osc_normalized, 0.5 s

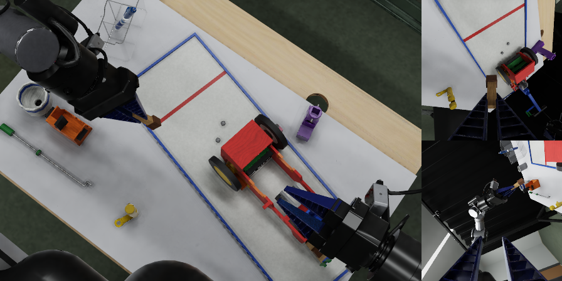R 325 -15 294, 1 100 -7, -44 -6 -90, 34. L 312 277 171, 20 -51 -84, 74 -48 47, 14. Camera 146 -2 1197, 19 14 -97, 59 -81 0

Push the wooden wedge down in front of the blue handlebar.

[0.001, -0.001, -0.002, -0.003, -0.003, -0.001, 0.34, -0.007, -0.324, 0.197, -0.331, -0.149, -0.035, 1.00]
